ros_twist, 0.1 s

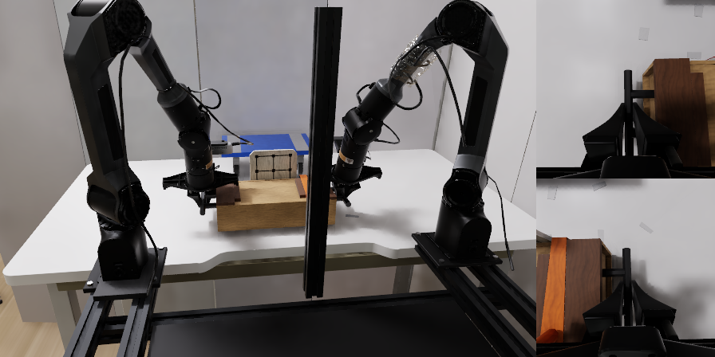R 230 -147 51, 42 1 -91, 1 -100 0, 12. L 226 183 53, 42 0 -91, 1 -100 0, 12. Camera -617 126 475, 91 -10 -40, -11 -99 0

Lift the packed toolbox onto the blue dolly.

right_twist: {linear: {x: 0.046, y: -0.005, z: 0.151}, angular: {x: -0.01, y: -0.04, z: 0.01}}
right_gripper: {position: 0.000}
left_twist: {linear: {x: 0.050, y: -0.004, z: 0.157}, angular: {x: 0.02, y: -0.02, z: -0.01}}
left_gripper: {position: 0.000}
